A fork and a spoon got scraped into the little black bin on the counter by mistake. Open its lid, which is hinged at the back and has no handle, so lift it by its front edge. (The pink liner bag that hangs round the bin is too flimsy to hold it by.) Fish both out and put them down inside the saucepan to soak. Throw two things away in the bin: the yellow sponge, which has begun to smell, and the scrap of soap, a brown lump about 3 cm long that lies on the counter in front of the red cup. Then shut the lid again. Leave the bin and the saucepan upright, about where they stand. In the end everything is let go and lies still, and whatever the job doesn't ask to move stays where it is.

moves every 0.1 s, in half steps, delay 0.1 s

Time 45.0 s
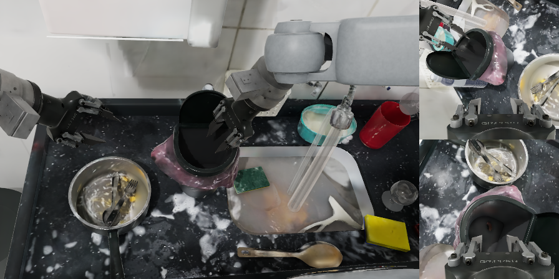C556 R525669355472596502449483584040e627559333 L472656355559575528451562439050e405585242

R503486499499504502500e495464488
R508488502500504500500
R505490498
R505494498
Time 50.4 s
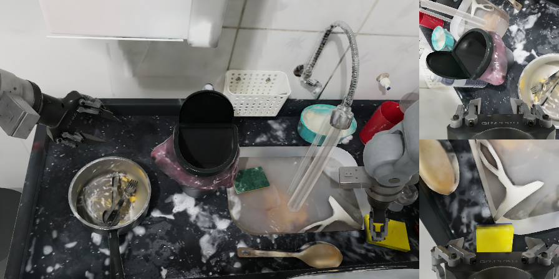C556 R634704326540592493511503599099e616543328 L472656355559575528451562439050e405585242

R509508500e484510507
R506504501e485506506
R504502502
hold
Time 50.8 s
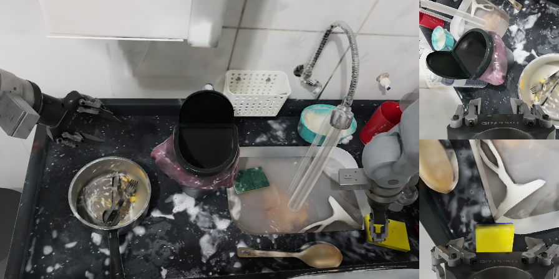C556 R635706325540591492511503599099e614544329 L472656355559575528451562439050e405585242

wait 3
R504508500498500495500
R509518500499500490500
R512532500498500487500
R515542497497502485500
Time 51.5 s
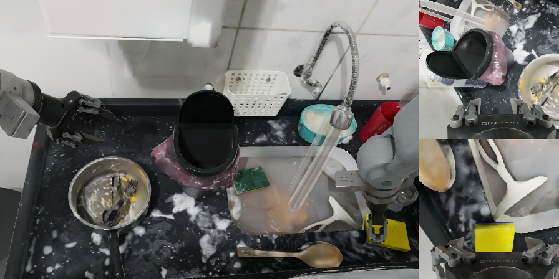C556 R637708325545589492512503599099e612548332 L472656355559575528451562439050e405585242

R513538498496502486500
R510530499497500489500
R509522500499500493494
R508520498498500495494
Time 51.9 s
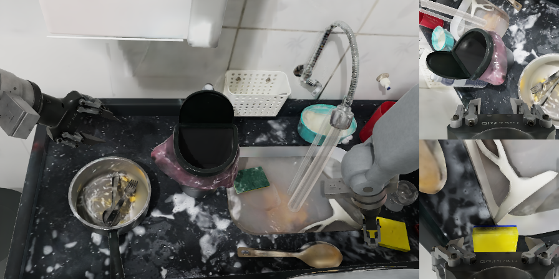C556 R640714325553584489513504599098e608557336 L472656355559575528451562439050e405585242

R504512500499500497461
R500504500501500498464
R500500500500500500475
R498500499500500500488
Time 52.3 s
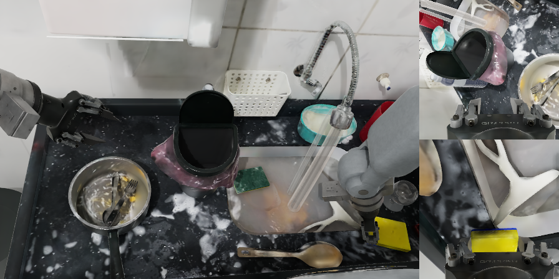C556 R641716325554583489513504599071e607560337 L472656355559575528451562439050e405585242

R498500499500500500488
R498500499500500500488
R494484499500500504490
R489468499500500509490
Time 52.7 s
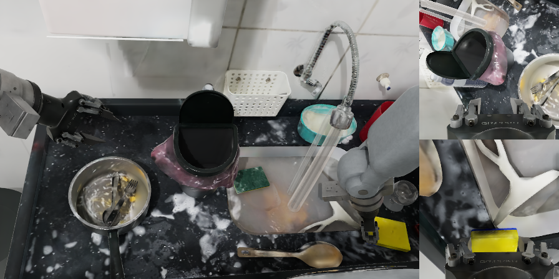C556 R641716325554584489513504599071e607559336 L472656355559575528451562439050e405585242

R479444505503502515490
R474430506505502521490
R457416508508504527490
R441410508509508533490
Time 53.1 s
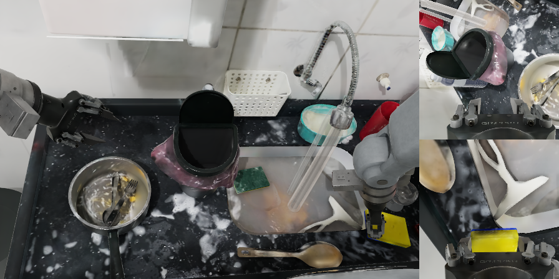C556 R635705325543590491513504599071e613545329 L472656355559575528451562439050e405585242

R432408511509508537490
R434408512509508537490
R429414513511508534490
R423418515511508534490
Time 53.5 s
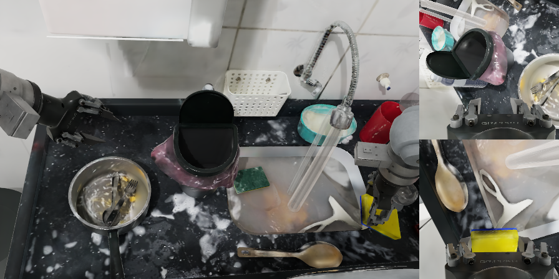C556 R620688327518598495517502599071e624525313 L472656355559575528451562439050e405585242

R419428515509510530490
R420438517510512524490
R426450514509510521490
R436458513508508518490e526488462
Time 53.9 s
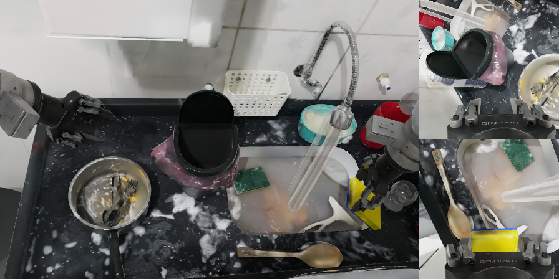C556 R604675330499600500524500597071e631517299 L472656355559575528451562439050e405585242

R440460513506508517490
R439462512507508516490
R439462512507508516490
R439462512506508517490
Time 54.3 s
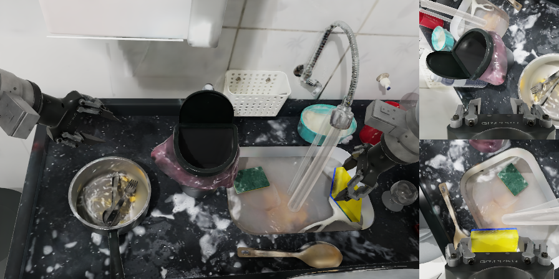C556 R591667332488599505530499595071e635515292 L472656355559575528451562439050e405585242

R438464516506508517490
R438466516507508516490
R437468515507510513490
R436468517508512511490
